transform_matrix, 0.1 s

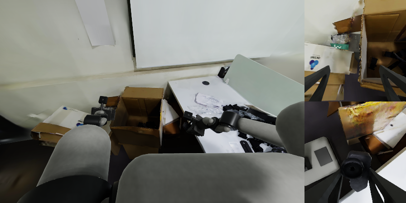R 403 -149 127, 29 41 -87, 90 -42 10, 46. L 519 379 149, 75 12 -65, 0 -98 -19, 89. Base. Camera 60 65 702, 71 1 -71, 0 -100 -2
right matrix: 0.320 0.903 0.288 0.403 0.811 -0.418 0.409 -0.149 0.490 0.102 -0.866 0.127; gripper: 0.046
left matrix: 0.660 -0.002 0.752 0.519 -0.143 -0.982 0.123 0.379 0.738 -0.189 -0.648 0.149; gripper: 0.089
base: 0.000 0.000 0.000

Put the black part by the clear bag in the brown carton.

right matrix: 0.339 0.885 0.319 0.421 0.780 -0.453 0.431 -0.124 0.526 0.102 -0.844 0.130; gripper: 0.022
left matrix: 0.658 -0.001 0.753 0.519 -0.144 -0.982 0.124 0.379 0.739 -0.190 -0.647 0.149
base: 0.000 0.000 0.001
